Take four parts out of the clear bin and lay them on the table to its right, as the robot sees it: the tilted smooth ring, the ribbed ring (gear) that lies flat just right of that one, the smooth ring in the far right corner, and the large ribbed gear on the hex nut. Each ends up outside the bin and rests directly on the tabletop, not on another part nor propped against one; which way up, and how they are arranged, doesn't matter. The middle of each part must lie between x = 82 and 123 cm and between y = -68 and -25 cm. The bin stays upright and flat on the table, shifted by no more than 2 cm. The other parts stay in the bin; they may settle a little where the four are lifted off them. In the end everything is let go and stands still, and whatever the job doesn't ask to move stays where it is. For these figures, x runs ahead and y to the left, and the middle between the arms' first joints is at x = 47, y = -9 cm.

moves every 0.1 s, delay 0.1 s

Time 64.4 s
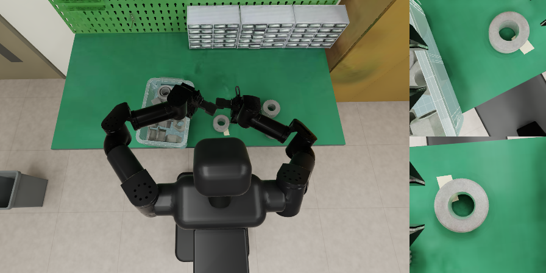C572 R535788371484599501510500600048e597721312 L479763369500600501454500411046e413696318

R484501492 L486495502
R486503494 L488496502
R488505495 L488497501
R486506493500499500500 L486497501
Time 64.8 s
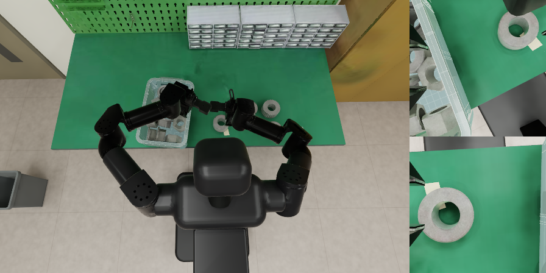C572 R528789368484599501508500600048e593723313 L472761370500600501454500411046e409695315

R491504495 L491497500
R494505497 L493498501e495492498
R496507498 L494498501e495492498
R497508498 L492499502
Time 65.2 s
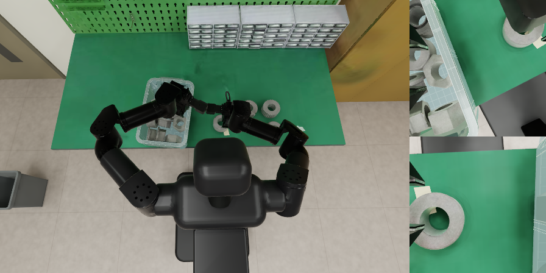C572 R524791366484599501507500600048e591724313 L469761370500600500454500411046e406693314

R497507498 L493500501
R496507498 L493500500
R496507498 L493500500
R498505499 L496500500
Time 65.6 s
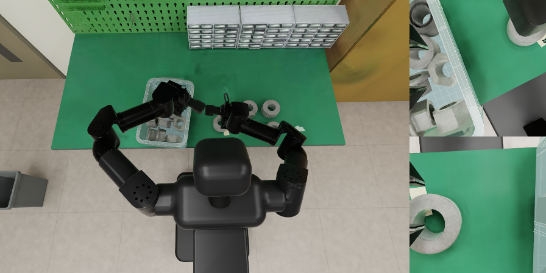C572 R523793366484599501507500600048e589726313 L466760370500600501454500411046e404692313

R500502500
hold
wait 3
R501510498
R501519497501499499500
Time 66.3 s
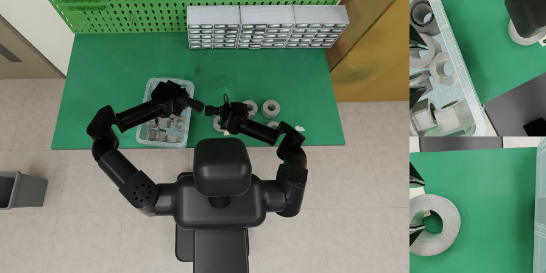C572 R523795366484599501507500600048e588727312 L465760370500600500454500411046e404692312

R500522496
R498518497
R498510499
R498509499
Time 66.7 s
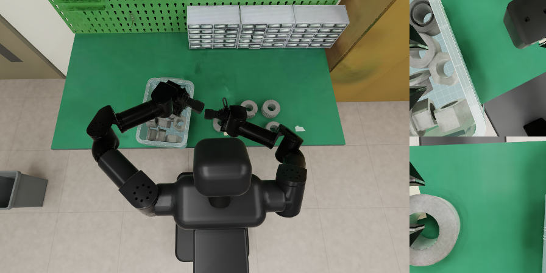C572 R523802365485599502506499600048e587729310 L465760370500600500454500411046e404692312

R498509501
R498510499
R498506500
R498505499
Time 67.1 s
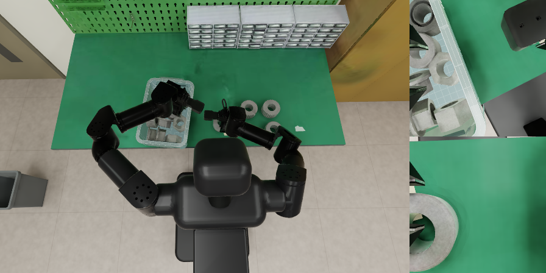C572 R522806365485599502506499600048e586731309 L465760370500600500454500411046e404692312

R498506500
R498507500
R498507500
R498504500499501500467
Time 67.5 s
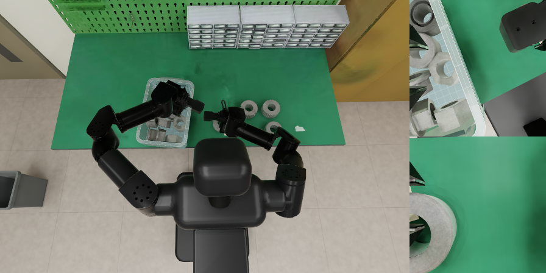C572 R522808365485599502506499600048e585731309 L465760370500600500454500411046e404692312

R499501499499501500467
R499499499500500501476
R500500500500500501485
R500500500500500500485
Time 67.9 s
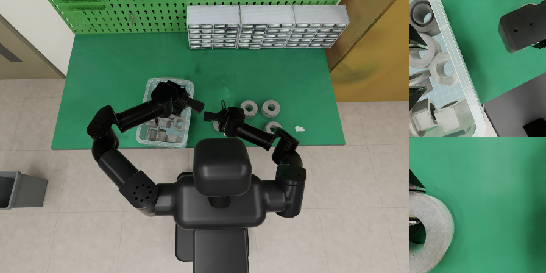C572 R521809365485599502506499600031e585732309 L465760370500600500454500411046e404692312

R500500500500500500485
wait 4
R500485500
R501472500
R509465500
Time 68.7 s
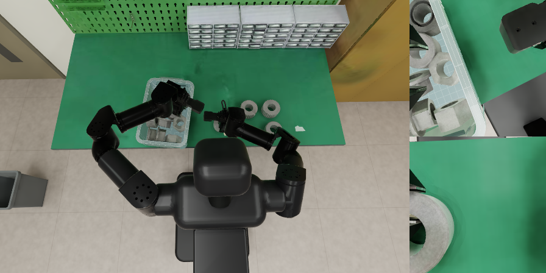C572 R521804364485599500506501600031e587730309 L465760370500600500454500411046e404692312

R518466499
R526478496501502499490
R527487496
R528495493500502500490
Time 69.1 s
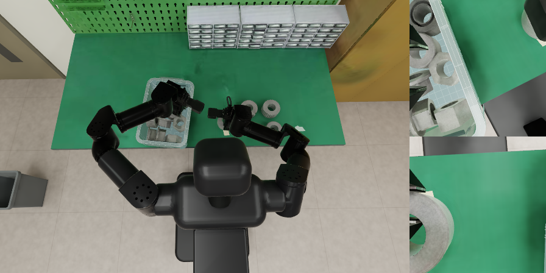C572 R528795363485599502507500600031e594726309 L465760370500600500454500411046e404692312

R528498492500502500490
R528500492500502500490
R527500492500502500490
R527500492
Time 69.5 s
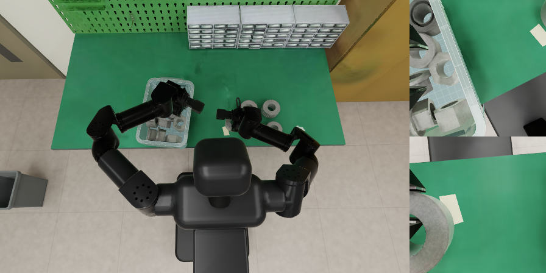C572 R539794360485599502510500600031e603725304 L465760370500600500454500411046e404692312

R527500492500502500490
R528500492
R528500492499502500490
R528501492499503500490
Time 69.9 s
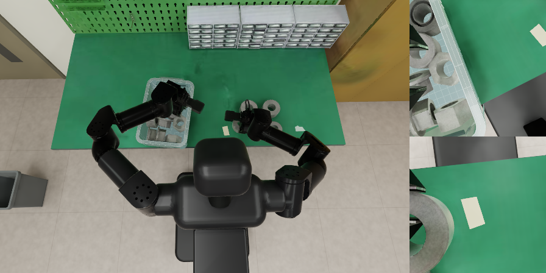C572 R550794358485599502512500599031e611723299 L465760370500600500454500411046e404692312

R528502493
R525509492500502500490
R522514493
R513511494
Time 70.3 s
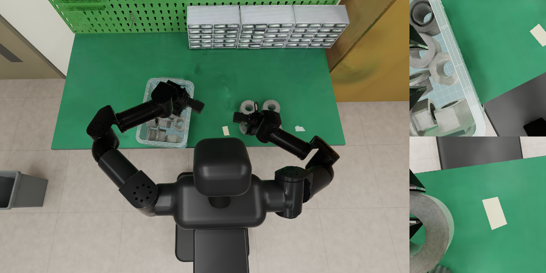C572 R560796355485599502515500599031e617721293 L465760370500600500454500411046e404692312

R509512497
R505513499
R505515498
R503511499
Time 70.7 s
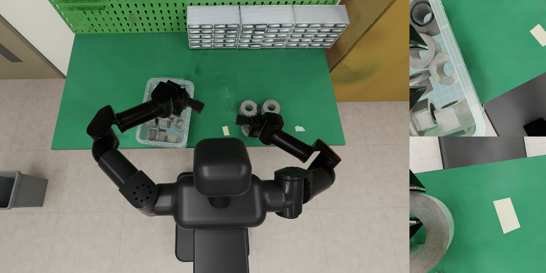C572 R563802354485599502515500599031e618722290 L465760370500600500454500411046e404692312

R502508500
R500507500
R499507500
R499508500
